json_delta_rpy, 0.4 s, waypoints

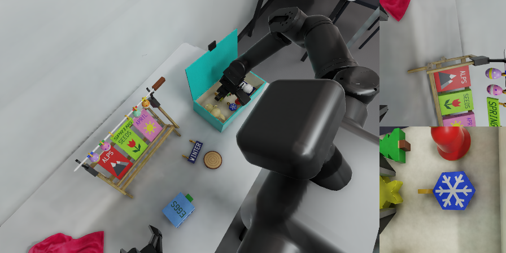R 381 -428 21, 24 -4 -97, 15 99 -1, 42. L 262 327 209, 79 -22 -57, -25 -97 1, 100. Camera 135 202 989, 26 -35 -90, -81 -58 0

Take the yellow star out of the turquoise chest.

{"right": {"position": {"x": -1.1, "y": 0.2, "z": 8.5}, "rotation": {"roll": 0.3, "pitch": 0.0, "yaw": 0.0}, "grip": 0.32}, "left": {"position": {"x": -0.1, "y": 0.1, "z": -0.2}}}
